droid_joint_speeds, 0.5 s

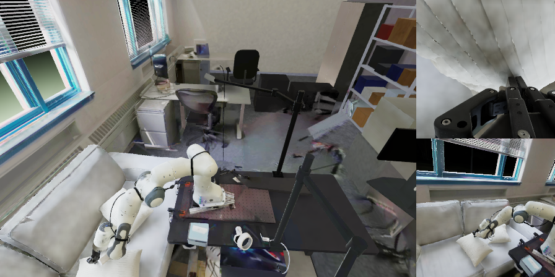R joints 34 88 -4 -67 20 180 43, 656 362 116, 38 20 -90, 42 84 36, 0. Camera -103 888 1506, 6 -81 -59, -100 -7 0

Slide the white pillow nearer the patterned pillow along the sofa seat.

[0.00, 0.00, -0.01, 0.03, 0.00, -0.04, 0.00, 1.00]
